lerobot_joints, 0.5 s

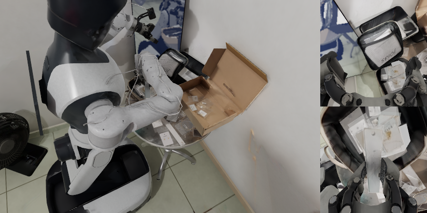R joints -6 -100 -10 -76 -10 20 66, 317 197 112, 10 26 -96, 94 -35 0, 28. L joints 81 -51 -111 -125 36 -3 -75, 456 348 320, 79 -21 -58, -26 -97 1, 120. Camera 13 -621 1032, 26 54 -80, 90 -44 0
{"right_j1.pos": -6.0, "right_j2.pos": -100.1, "right_j3.pos": -9.8, "right_j4.pos": -76.1, "right_j5.pos": -9.8, "right_j6.pos": 19.8, "right_j7.pos": 65.9, "right_grip.pos": 23, "left_j1.pos": 81.1, "left_j2.pos": -51.0, "left_j3.pos": -111.5, "left_j4.pos": -125.4, "left_j5.pos": 35.6, "left_j6.pos": -3.3, "left_j7.pos": -74.7, "left_grip.pos": 100}

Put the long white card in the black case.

{"right_j1.pos": -9.6, "right_j2.pos": -111.2, "right_j3.pos": -10.2, "right_j4.pos": -55.6, "right_j5.pos": -10.5, "right_j6.pos": 11.1, "right_j7.pos": 62.1, "right_grip.pos": 13, "left_j1.pos": 81.1, "left_j2.pos": -51.0, "left_j3.pos": -111.5, "left_j4.pos": -125.4, "left_j5.pos": 35.6, "left_j6.pos": -3.3, "left_j7.pos": -74.7, "left_grip.pos": 100}
